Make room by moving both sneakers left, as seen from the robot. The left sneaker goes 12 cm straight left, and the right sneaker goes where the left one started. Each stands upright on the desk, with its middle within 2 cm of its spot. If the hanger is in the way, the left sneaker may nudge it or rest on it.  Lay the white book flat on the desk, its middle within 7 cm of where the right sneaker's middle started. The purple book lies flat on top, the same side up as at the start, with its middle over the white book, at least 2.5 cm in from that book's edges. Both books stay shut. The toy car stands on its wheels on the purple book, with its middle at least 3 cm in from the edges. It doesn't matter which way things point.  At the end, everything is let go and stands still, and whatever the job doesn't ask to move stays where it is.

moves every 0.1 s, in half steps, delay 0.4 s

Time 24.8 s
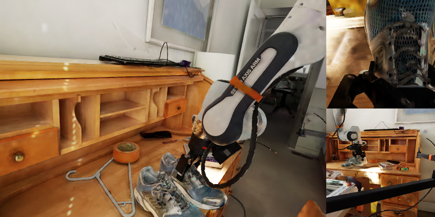C515 R530598391481598511434495425079e598453329

R471508518
R471504518
R471502518
R473502518
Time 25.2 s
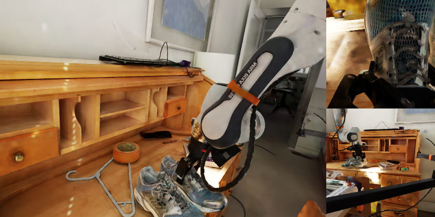C515 R530600390482598510433496425079e596454330

R477504515
R485504513
R495504510
R500502506
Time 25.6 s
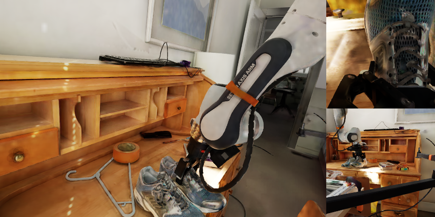C515 R528600391481598511433496426079e596455330

R504500504
R504498500
R504496500
R504496498
